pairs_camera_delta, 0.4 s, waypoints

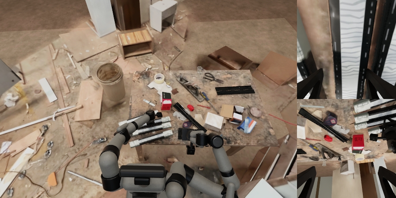R 240 203 1021, 1 1 100, -100 -3 1, 89. L 10 199 1446, 4 55 84, 23 81 -54, 61. Camera 1350, -2 -55 -84

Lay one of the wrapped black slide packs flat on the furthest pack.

L: position x=-1 y=+8 z=+7 rotation rx=+0.0 ry=-0.5 rz=+0.0 grip=-1
